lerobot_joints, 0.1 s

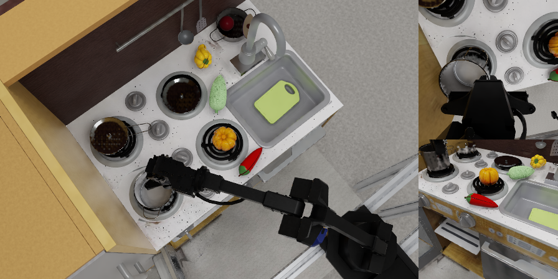R joints 33 42 -30 1 79 50, 370 248 94, -1 -1 -100, -29 -96 1, 5. Camera 198 284 1070, 19 -16 -97, -62 -79 1
{"j1.pos": 33.3, "j2.pos": 41.6, "j3.pos": -30.2, "j4.pos": 1.4, "j5.pos": 79.2, "j6.pos": 49.8, "grip.pos": 10}

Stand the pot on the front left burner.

{"j1.pos": 33.1, "j2.pos": 42.2, "j3.pos": -29.4, "j4.pos": 1.8, "j5.pos": 77.3, "j6.pos": 49.3, "grip.pos": 0}
